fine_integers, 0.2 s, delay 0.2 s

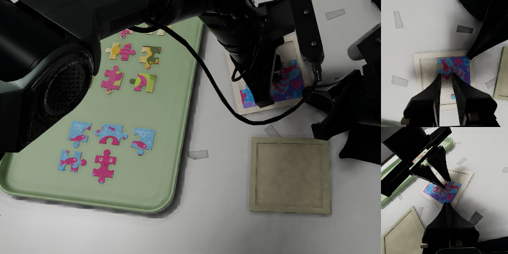R 321 -55 14, 35 75 -56, 70 -61 -37, 0. L 360 -2 14, 3 -33 -94, -98 -17 3, 19. Camera 1 0 709, 36 15 -92, 6 -99 -14
32133,-5513,1442,-21798,-7528,-8543,0,36050,-198,1445,22101,-18448,3529,1945

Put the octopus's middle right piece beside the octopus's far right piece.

31911,-5612,1262,-22033,-7469,-8258,0,35973,-82,963,22145,-18454,3341,260
